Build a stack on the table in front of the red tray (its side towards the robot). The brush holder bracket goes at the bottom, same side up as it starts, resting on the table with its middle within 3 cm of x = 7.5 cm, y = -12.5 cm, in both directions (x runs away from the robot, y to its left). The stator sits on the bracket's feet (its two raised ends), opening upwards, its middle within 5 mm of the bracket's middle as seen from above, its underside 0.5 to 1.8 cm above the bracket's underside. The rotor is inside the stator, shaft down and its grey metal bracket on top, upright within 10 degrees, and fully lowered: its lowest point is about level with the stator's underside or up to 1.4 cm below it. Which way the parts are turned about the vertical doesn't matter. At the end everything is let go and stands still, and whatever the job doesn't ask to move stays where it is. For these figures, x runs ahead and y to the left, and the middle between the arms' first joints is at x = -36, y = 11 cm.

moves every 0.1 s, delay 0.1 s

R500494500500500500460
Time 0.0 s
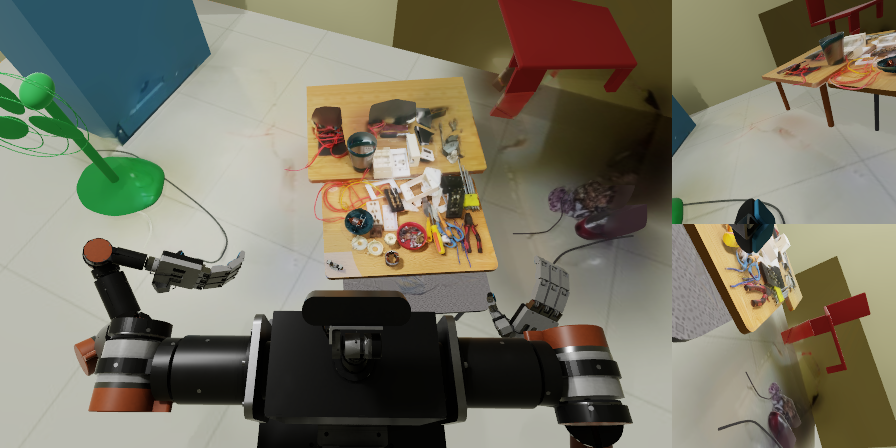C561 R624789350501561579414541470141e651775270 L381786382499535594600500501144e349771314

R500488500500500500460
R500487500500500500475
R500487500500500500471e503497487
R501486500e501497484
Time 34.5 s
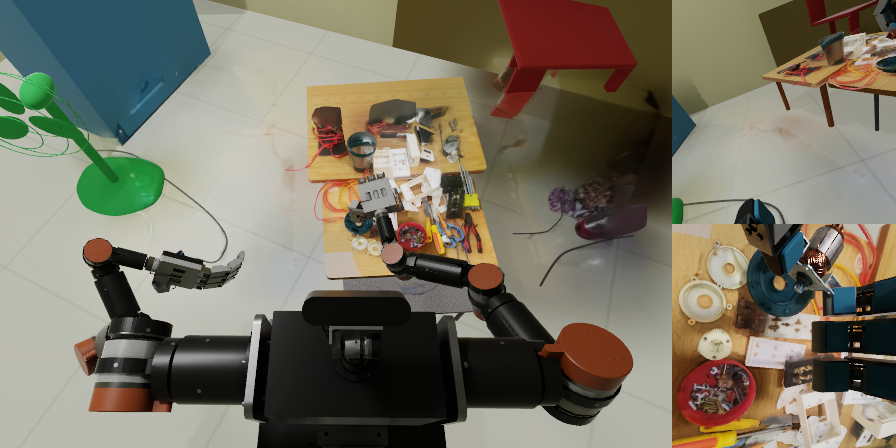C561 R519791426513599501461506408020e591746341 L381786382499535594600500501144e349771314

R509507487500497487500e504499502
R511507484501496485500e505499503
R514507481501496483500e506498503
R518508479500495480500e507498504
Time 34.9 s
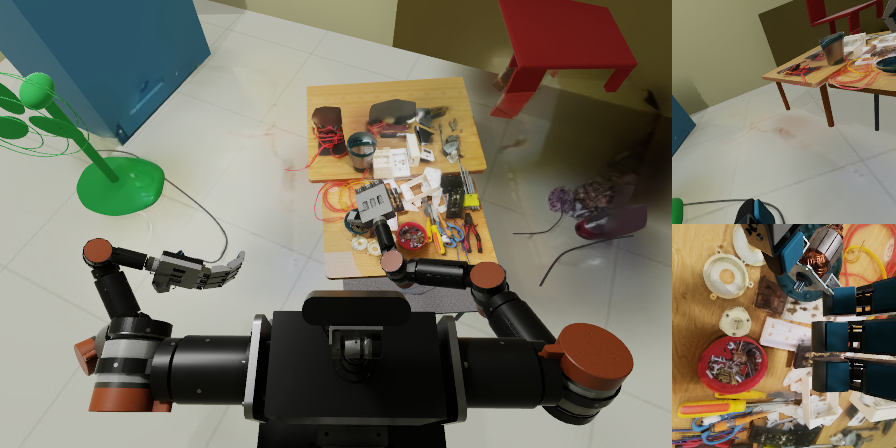C561 R523794419534594503468515407020e593746342 L381786382499535594600500501144e349771314

R520508477500494479500e508498504
R523507476500493478500e508498504
R526506475499493476500e508498504
R528504475499493475500e507498503
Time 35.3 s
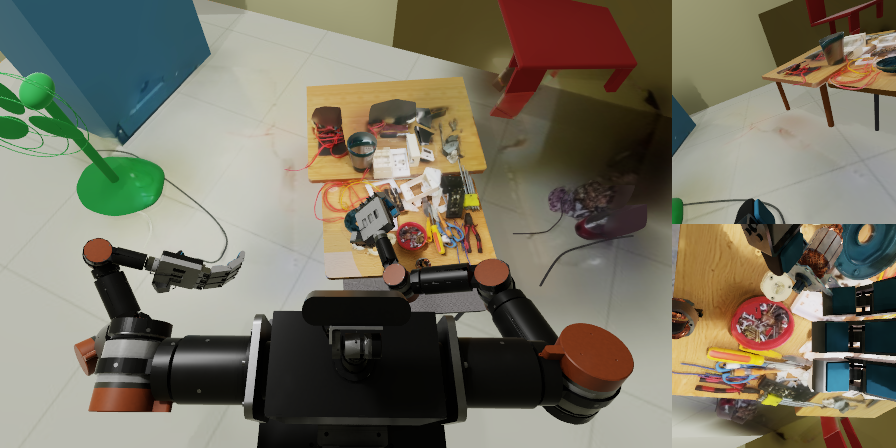C561 R533798409564577507484523404020e596745344 L381786382499535594600500501144e349771314

R529502475500492474500e508498503
R530501475499492474500e508498504
R530499476499491474500e508497504
R529496479499490475500e509497504
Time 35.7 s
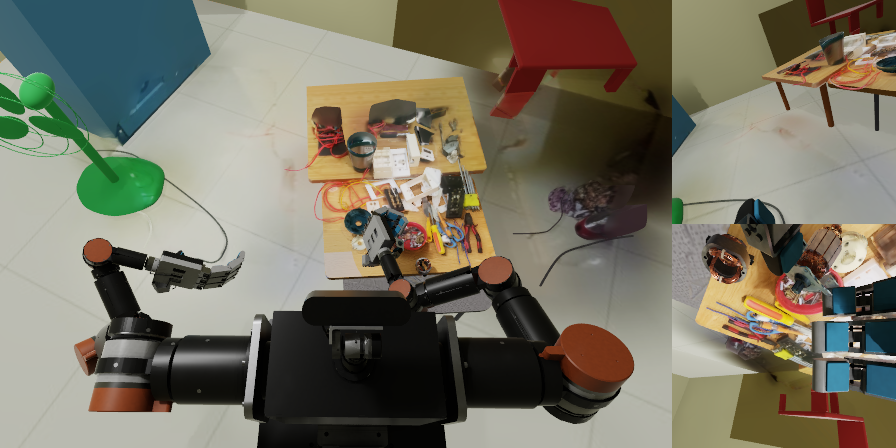C561 R546798397588545516506523403020e599744345 L381786382499535594600500501144e349771314

R527494481499491476500e508498503
R525493482499492477500e506498502
R522493484498492479500e506498502
R519492487499492481500e507498502
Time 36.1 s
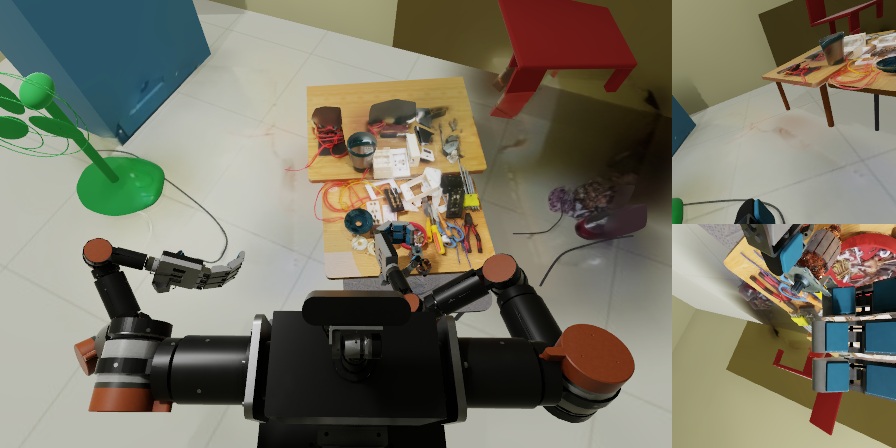C561 R558795389595510529527515405020e602743346 L381786382499535594600500501144e349771314

R516493490499493484500e506498502
R512494492499494488500e505499502
R508495494499496491500e504499501
R505497497499498495500e501499501
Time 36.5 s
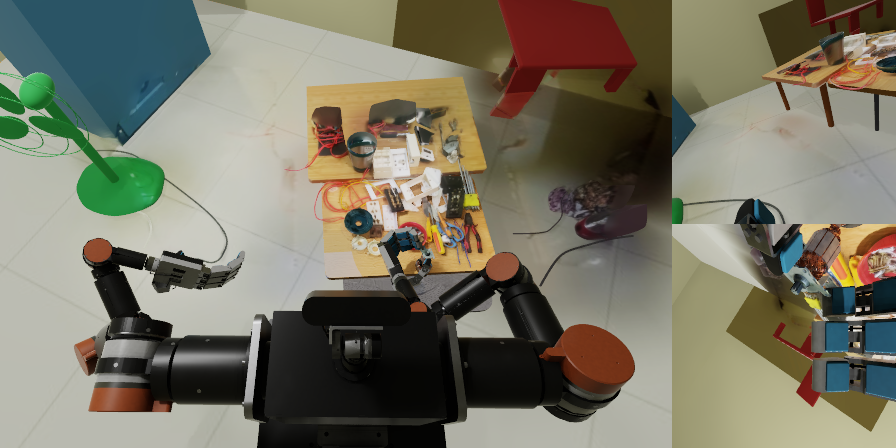C561 R564792384592490538539506408020e604743347 L381786382499535594600500501144e349771314

R502499499e501499501
hold
hold
hold
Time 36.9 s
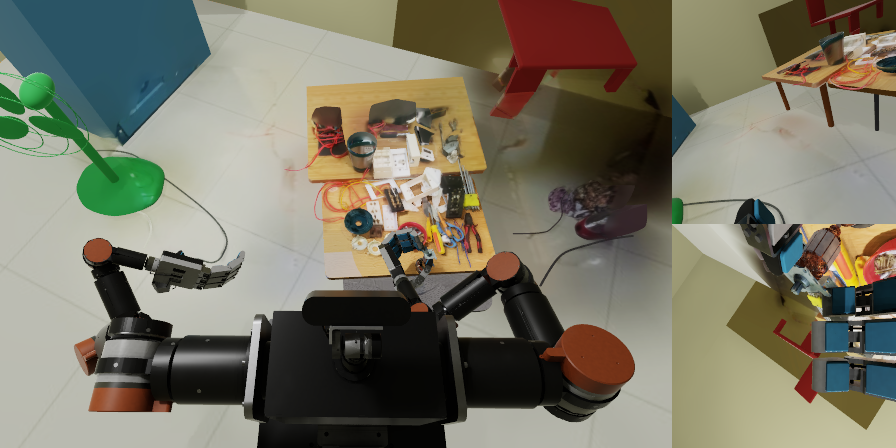C561 R565792384591488539540504408020e605742347 L381786382499535594600500501144e349771314

hold
R499503500
R499506499500499499500
R499507499
R499507499
R499504499
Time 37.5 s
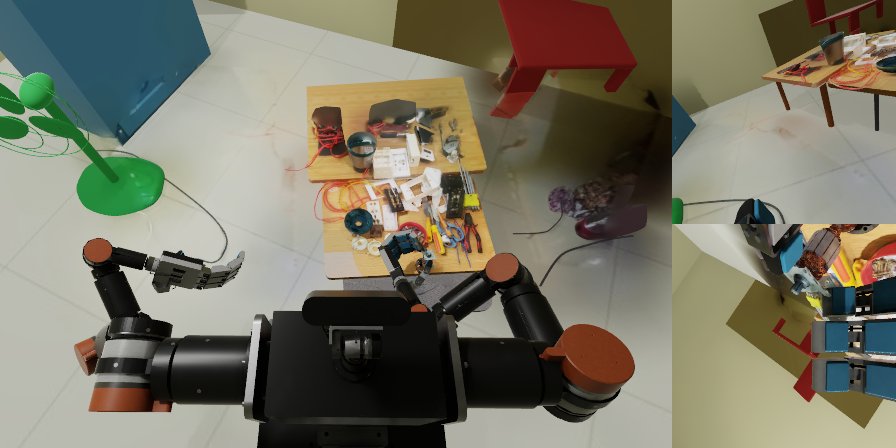C561 R565794384591487540541504409020e604743346 L381786382499535594600500501144e349771314

R499503500
R499505500
R499505499
R499504499
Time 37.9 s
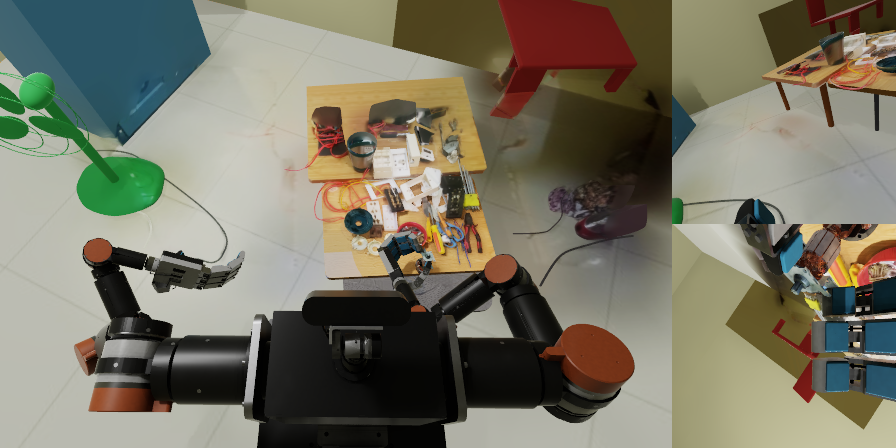C561 R564796383591487540541504409020e604744346 L381786382499535594600500501144e349771314

R500504500
R500503500
R499503500
R499502500
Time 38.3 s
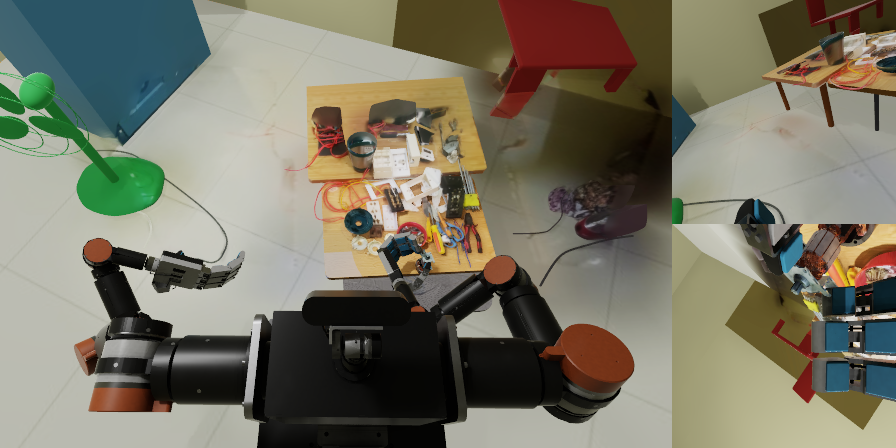C561 R564798383591487540541504409020e604745346 L381786382499535594600500501144e349771314

R500502499
R500502499
R500502500
R500502500500500499500
